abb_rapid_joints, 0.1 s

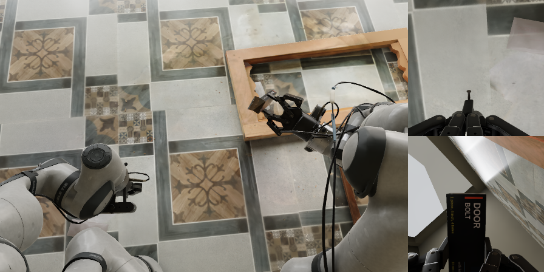R joints -11 24 -4 -140 107 92 -33, 544 -117 201, 53 85 2, -56 36 -75, 49. L joints -39 -27 78 -174 66 150 148, 253 315 64, -2 0 -100, -9 100 0, 2. Camera -2 57 1192, 39 1 -92, 6 -100 1
T_ROB_R: MoveAbsJ [-10.9,24.2,-3.8,-139.6,107.2,91.9,-33.0], vmax, fine, tool0;
T_ROB_R: g_MoveTo 49.3;
T_ROB_L: MoveAbsJ [-39.3,-27.3,77.6,-173.7,65.8,149.8,148.1], vmax, fine, tool0;
T_ROB_L: g_MoveTo 1.7;

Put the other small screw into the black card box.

T_ROB_R: MoveAbsJ [-10.7,24.0,-4.0,-139.7,107.1,92.2,-38.8], vmax, fine, tool0;
T_ROB_L: MoveAbsJ [-41.1,-33.6,56.7,-172.5,48.8,142.0,114.5], vmax, fine, tool0;
T_ROB_L: g_MoveTo 0.4;
